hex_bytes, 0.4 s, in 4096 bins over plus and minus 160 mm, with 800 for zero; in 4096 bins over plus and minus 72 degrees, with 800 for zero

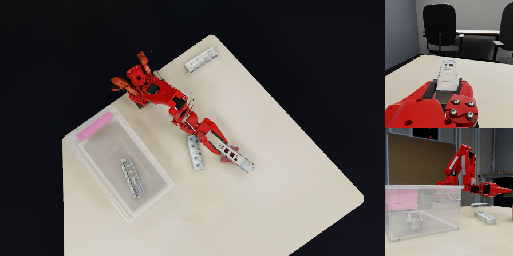R 86 1344 186, 82 5 -58, -58 0 -82, 28. Camera 1436, 0 98 18, 100 0 0

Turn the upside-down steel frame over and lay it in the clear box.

8058008047FE7FD5ECEEC
